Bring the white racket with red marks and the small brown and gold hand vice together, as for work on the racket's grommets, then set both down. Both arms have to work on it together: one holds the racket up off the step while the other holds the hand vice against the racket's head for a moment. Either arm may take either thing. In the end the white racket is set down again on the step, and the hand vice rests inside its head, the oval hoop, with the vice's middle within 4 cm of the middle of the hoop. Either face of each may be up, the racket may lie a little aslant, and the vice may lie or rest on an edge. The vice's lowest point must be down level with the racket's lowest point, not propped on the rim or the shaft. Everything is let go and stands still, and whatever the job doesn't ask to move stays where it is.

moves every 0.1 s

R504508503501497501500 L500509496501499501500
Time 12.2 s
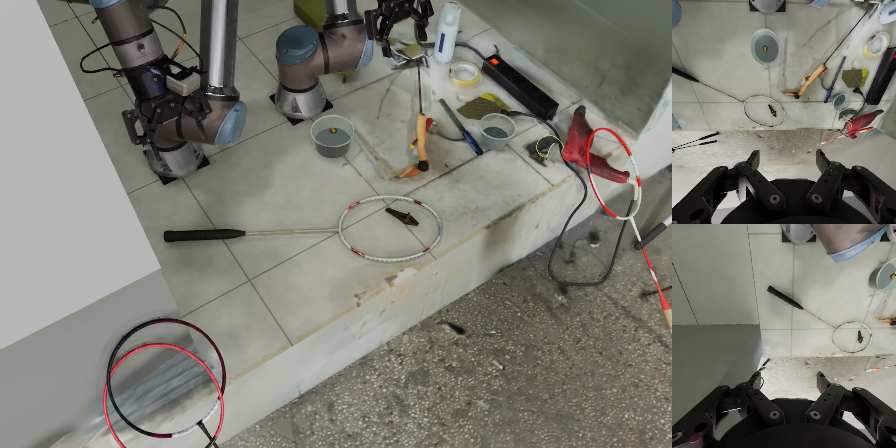C554 R423708438526590464584498555088 L531706509527588462583498555087

R508517506501493503500 L500517492502497502500
R516535512503486506488 L500536482504494505488
R524550518504479509488 L500552474507492507488
R531565523505473511478 L501567467509489510479
R536576527506469513478 L501579461510487511479
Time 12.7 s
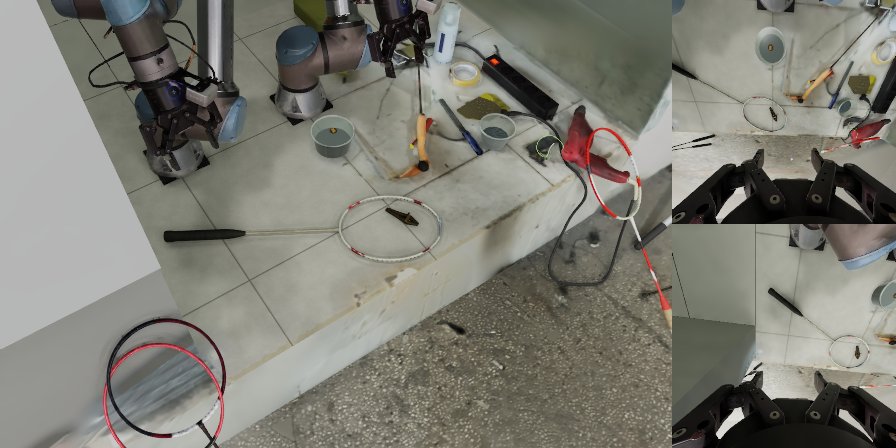C554 R428718442525592470574501567079 L531717503525592468580499561075

R539583529506466514474 L501586458511486512481
R540587531507464515480 L501590457511485512482
R541589532507463516475 L500592456511485513481
R541589532507463516480 L500593457511485513482
R540590532507464516483 L500594458511485513488
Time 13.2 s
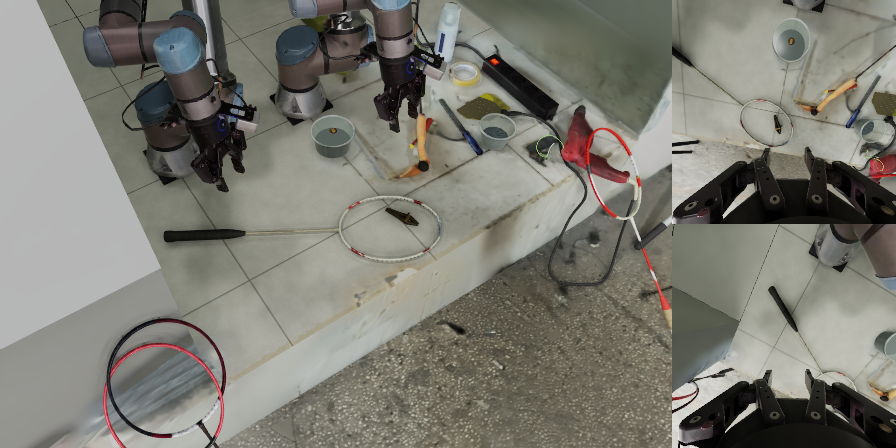C554 R440744450518597485544505590053 L532743490516597482569502572052

R539591531507464515488 L500594459511485513489
R536593529507465515493 L500596463511486512500
R533595527506466514500 L500597465511486512500
R526592523506470513500 L500594472510488510500
R520590518505473511500 L500591478509489509500
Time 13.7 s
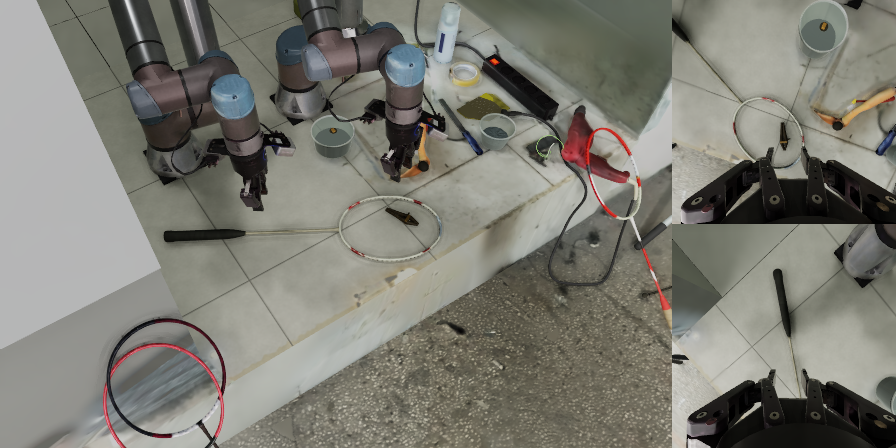C554 R451772458507600497509503600044 L532772479505600495558501581045

R513576513504480509500 L500576485506491507500
R507563509503485507500 L500563492505493505500
R504543506502490504500 L500544497503496503500
R501526503501494502500 L500527499502498502500
R501514502500497501500 L500515500
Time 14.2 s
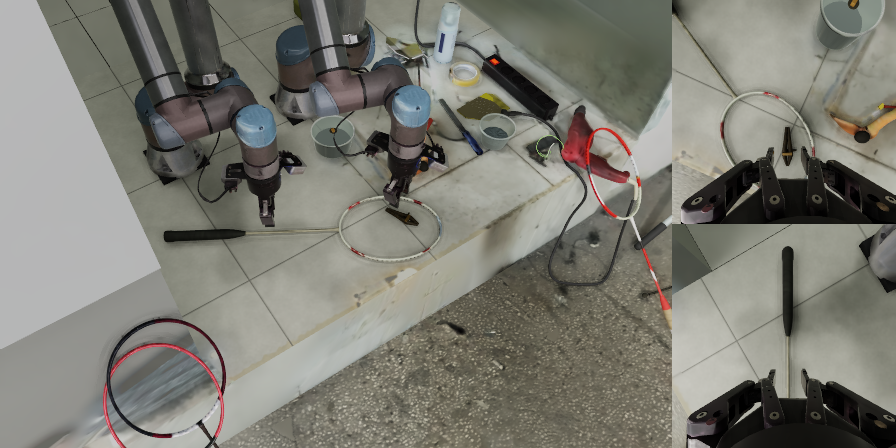C554 R453789461500600500494500600044 L532789476501600500553500585045

R500507501 L500508500
R500504501 L500504500
R500502501 L500503500
hold
hold
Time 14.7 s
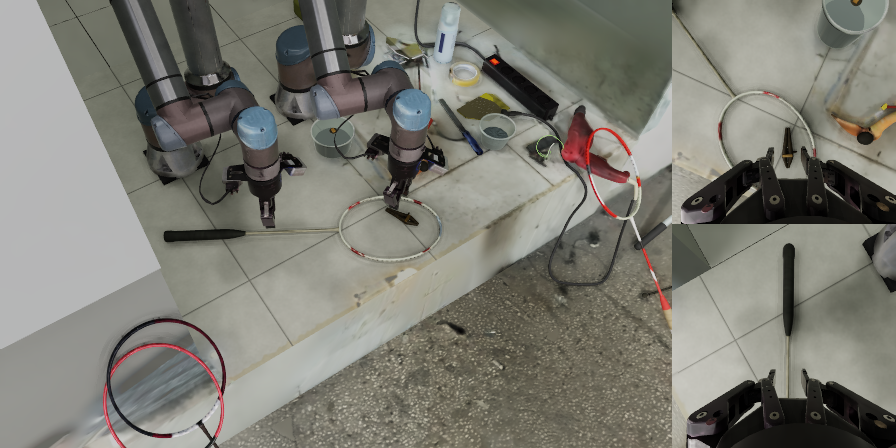C554 R453790461500600500493500600044 L532790476500600500553500585045

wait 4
R500509500 L501509500
R501519500 L501518500
R501530500501500500491 L502529499
R502538500501500500491 L503537499
R502538501501500500488 L502538499500501500495
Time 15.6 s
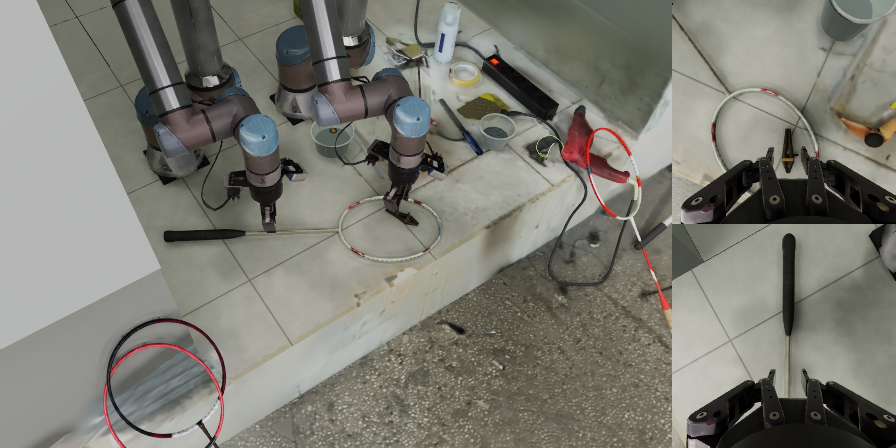C554 R454796461500600500493500600041 L532796475500600500553500585045

R501536501 L502536500500501500495
R501529501500499500491 L501529500500501500495
R501523501 L500523500
R501516500 L500516500
R500511500 L500511500
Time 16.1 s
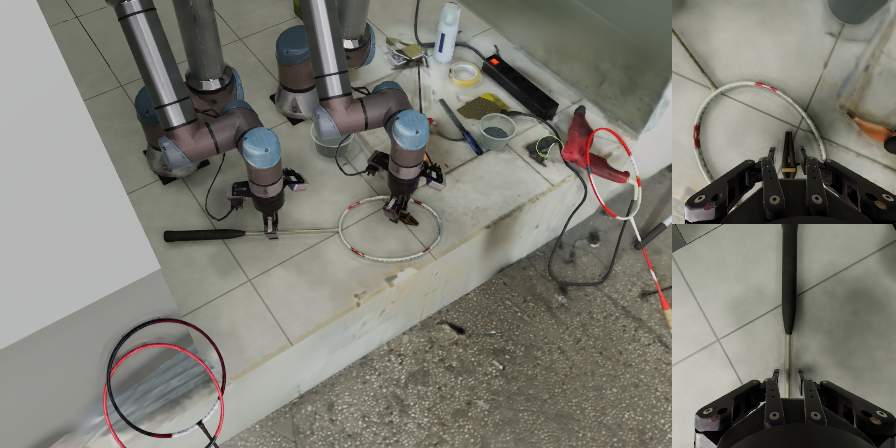C554 R454804461500600500493500600030 L532805475500600500553500585040

R500506500500500500469 L500506500500500500460
R500502500500500500470 L500502500500500500460
R500500500500500500470 L500500500500500500460
R500498500 L500498500500500500461
R500498500500500500480 L500497500500500500476
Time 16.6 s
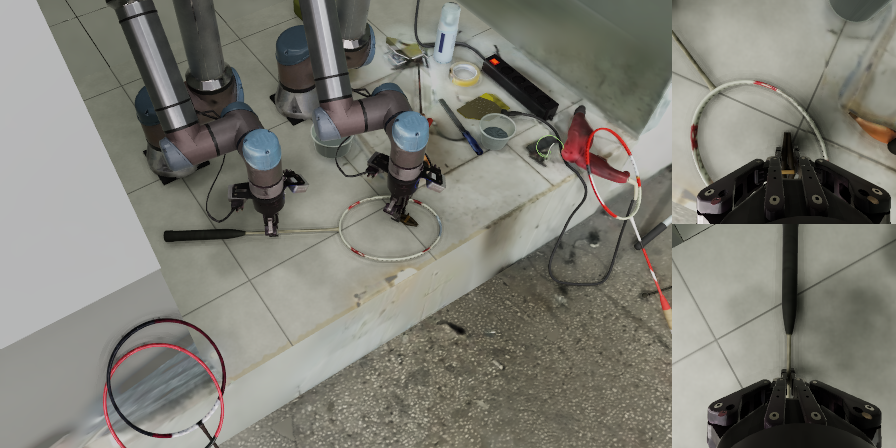C554 R454805461500600500493500600007 L532806475500600500553500585021

R500497500500500500493 L500497500500500500479
R500490499500500500493 L500485500500500500479
R500483499500500500493 L500474499499500500479
R501469498 L500451499499502500490
R501457498 L500432499499504500490
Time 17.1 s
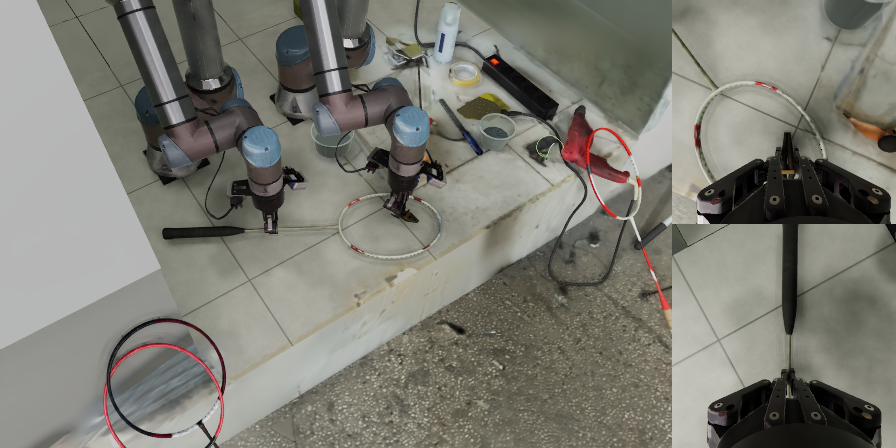C554 R454802462500600501493499600007 L532800476500600500554500584021

R501456498 L497430499500515500490
R501458499 L495434499500525500490
R500469499 L493451498500534500490
R500479499 L491467498500540500490
R500488499 L492480498499537500490
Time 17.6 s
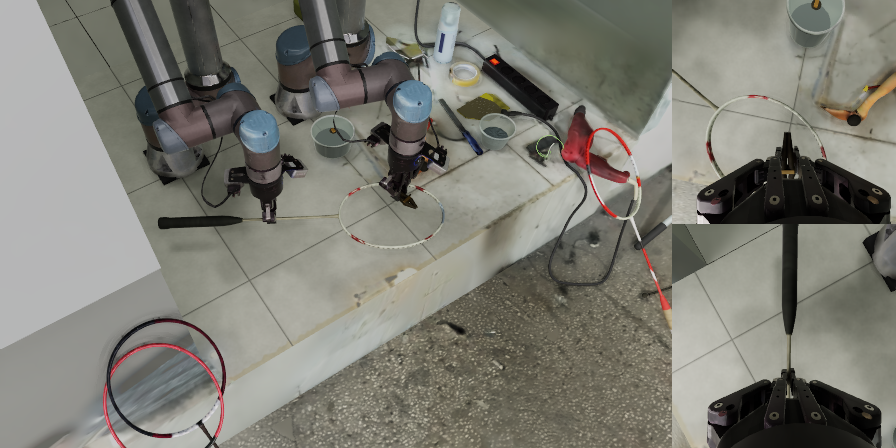C554 R454792462500600501493499600007 L531784475500600501574500568021

R500493499 L493488498499532500490
R501496499 L495493498499522500490
R501498499 L497496498500514500490
L498497499500507500490
L499498499500504499490
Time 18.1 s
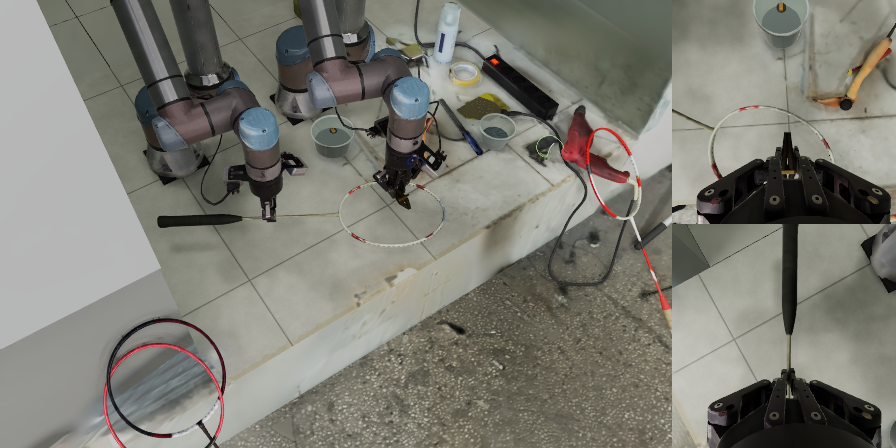C554 R454790461500600501493499600007 L530782475500600500587500550021

L499498499
L500498499
L500498499
hold
hold
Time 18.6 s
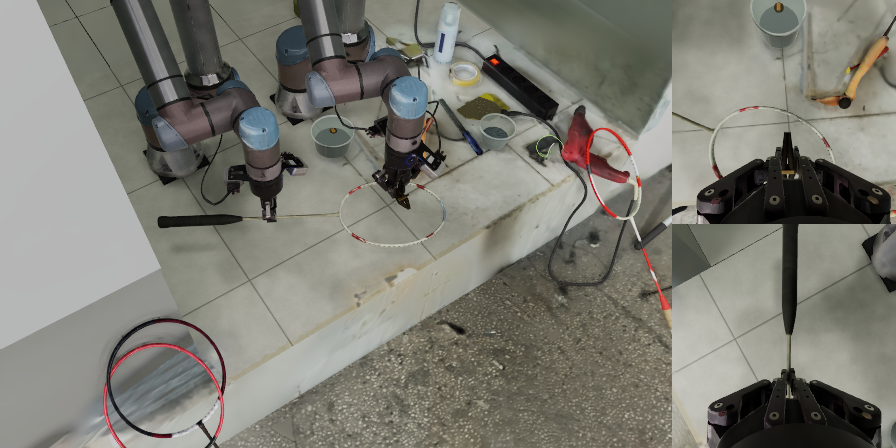C554 R454790461500600500493500600007 L529781475501600500588499548021

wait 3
L500512503
L500523505
L499526515
L499527524
L499519525
L499513523
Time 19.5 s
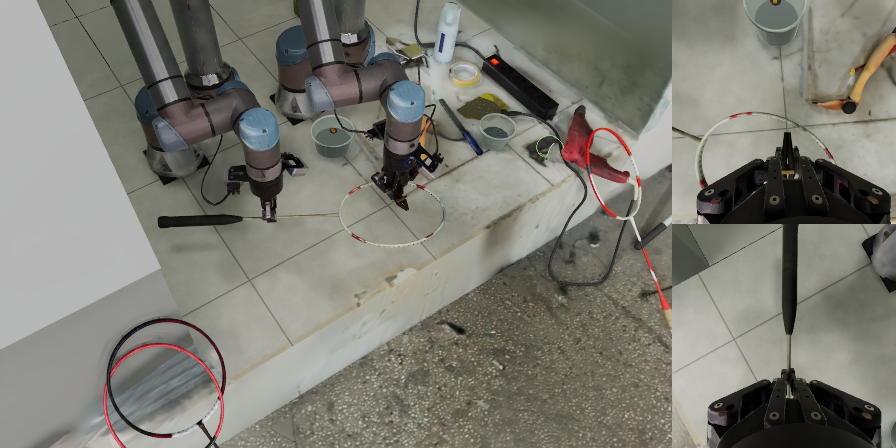C554 R454790461500600501493499600007 L529788479501600500587499548021

L499506517
L499503513
L500502510
L500501508
L500501506
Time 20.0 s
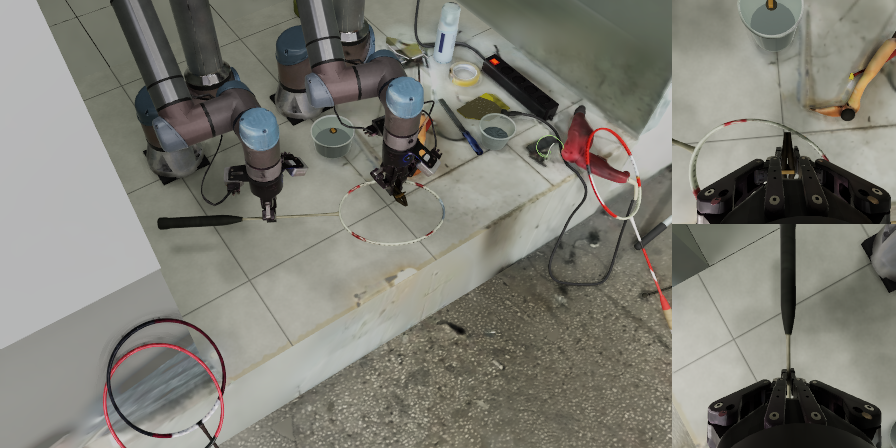C554 R454790461500600501493499600007 L529789483501600500588499548021

L500500505
L500500504
L500500504
L500500503
L500501503
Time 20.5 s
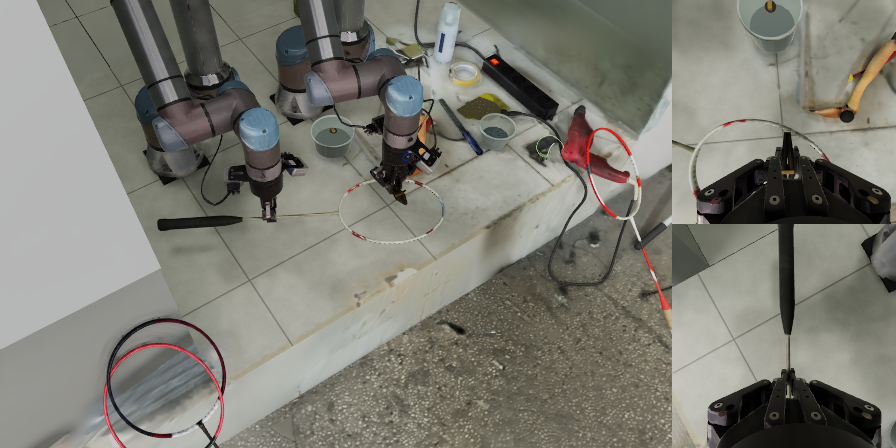C554 R454790461500600501493499600008 L529789484501600500587499548021

L500501502
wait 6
R500504500 L498505493
R500509500 L496510485
R500518500 L492520471
R499527501 L488527457
R499532501 L487532453
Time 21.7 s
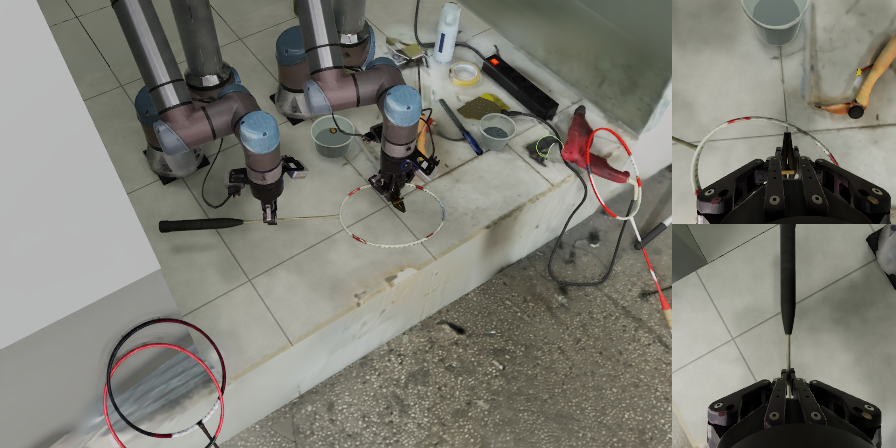C554 R454793461500600500493500600007 L527793479500600500587499548021

R499534501 L487535453
R499531501 L490532464
R499528501 L493529475
R499522501 L496523485
R499517502 L497517492
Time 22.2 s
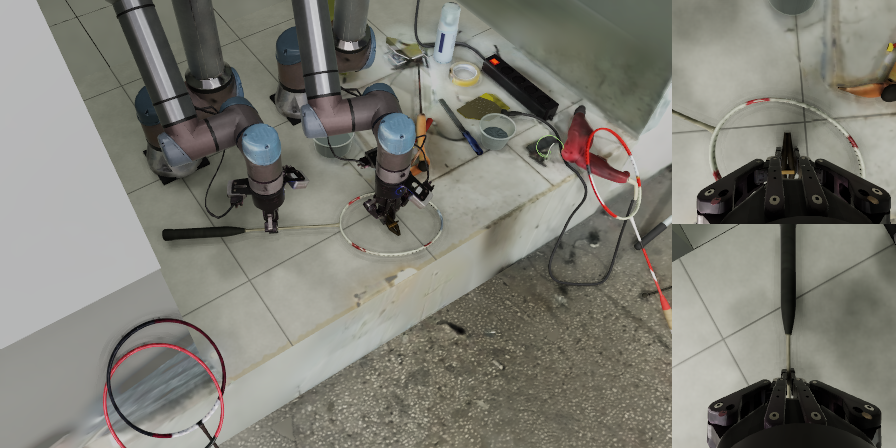C554 R454802461500600500493500600007 L525802470500600500587499548021

R499512502 L498512495
R499509502 L499508497
R499506501500500500523 L499505499500500501521
R499504501500500500523 L499503499500500501521
R499503501500500500523 L499502499500500500521
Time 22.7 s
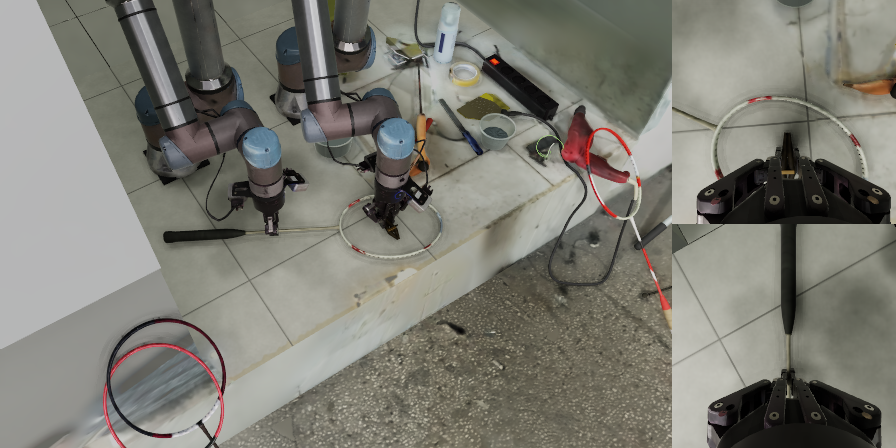C554 R454804461500600500493500600010 L524804469500600500587500548025

R499502501500500500523 L500501499500500500521
R499502501500500500518 L500501499500500500512
hold
hold
hold
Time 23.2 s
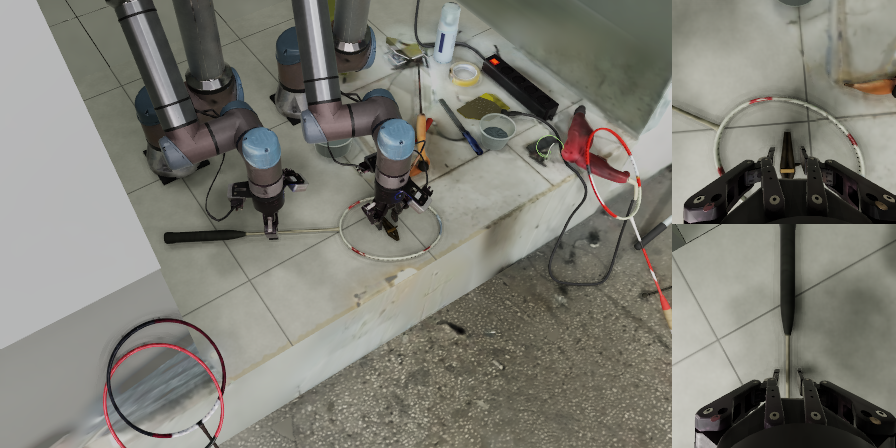C554 R454805461500600500493500600030 L525805469500600500587500548042

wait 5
R500492500 L500492500
R500484500 L500484500
R500469500500500500516 L500469501500500500513
R501456499500500500516 L500456500500500500513
R501448499500500500540 L500449500500500500536
R501444499500500500540 L500444500500500500535
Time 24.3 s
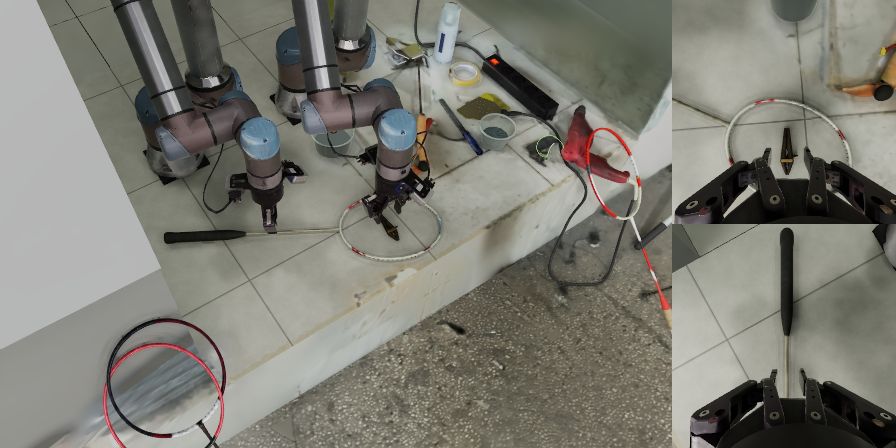C554 R454796461500600500493500600042 L525795469500600500587500548055

R500450500500500500540 L500450501500500500533
R500457500500500500540 L500457501500500500532
R500470500500500500532 L500471501500500500516
R500481500500500500517 L500481501500500500510
R500489499500500500513 L500490500
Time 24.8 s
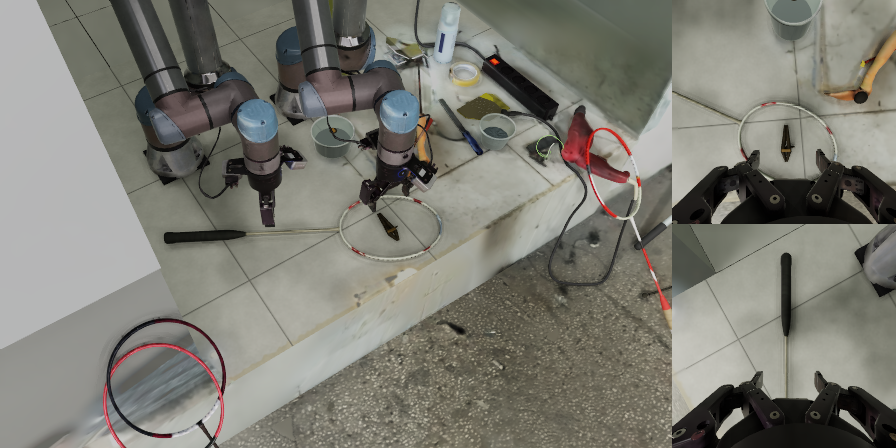C554 R454784461500600501493499600084 L525784469500600501587500548087

R501494499499500500505 L500494500
R501497499 L500497500
hold
hold
hold
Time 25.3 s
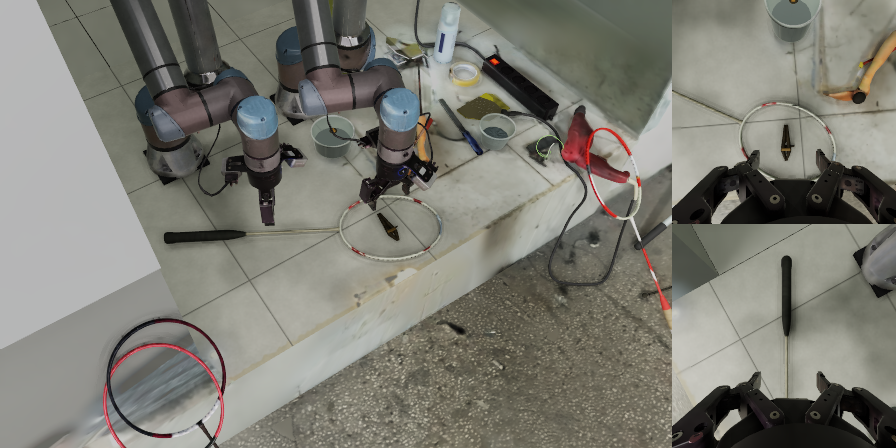C554 R454783461500600500493500600087 L525783469500600500587500548087

hold
R500502500
R499502501
R499502501
R499502501
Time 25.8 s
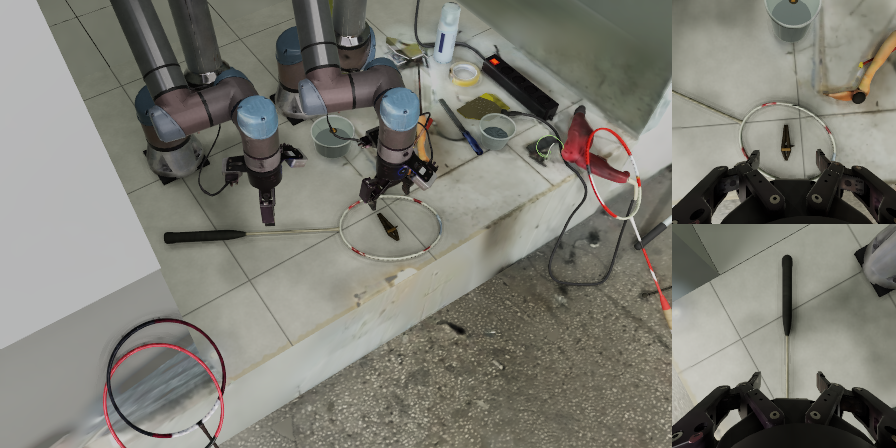C554 R454783461500600499493501600087 L525783469500600500587500548087

hold
hold
hold
hold
hold
